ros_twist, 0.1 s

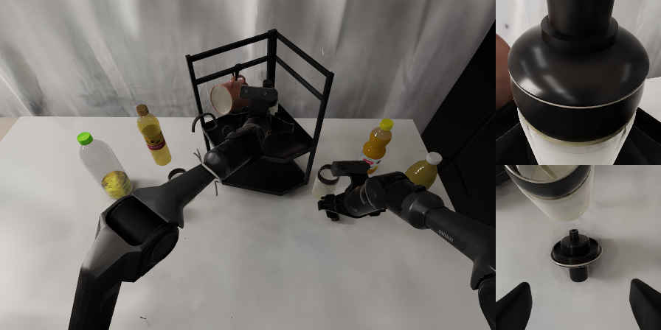R 364 -207 85, 35 7 -94, 10 -99 -3, 76. L 572 -4 208, 88 -18 -44, -21 -98 -1, 62. Camera 2 1 717, 62 5 -79, 5 -100 -3

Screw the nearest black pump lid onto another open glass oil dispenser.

right_twist: {linear: {x: 0.018, y: 0.005, z: -0.025}, angular: {x: 0.00, y: -0.03, z: 0.05}}
right_gripper: {position: 0.077}
left_twist: {linear: {x: -0.001, y: -0.004, z: -0.012}, angular: {x: 0.01, y: 0.03, z: -0.02}}
left_gripper: {position: 0.022}
